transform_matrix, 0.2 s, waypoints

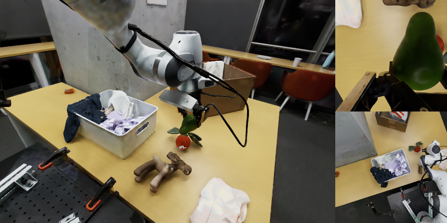R 689 -241 231, 19 -11 -98, 13 99 -9, 62. Camera 168 -435 621, 72 44 -54, 55 -83 6
matrix: -0.973 0.134 0.187 0.689 0.114 0.987 -0.113 -0.241 -0.200 -0.089 -0.976 0.231; gripper: 0.062

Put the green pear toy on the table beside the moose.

matrix: -0.947 0.225 0.229 0.708 0.203 0.973 -0.113 -0.321 -0.248 -0.060 -0.967 0.193; gripper: 0.022
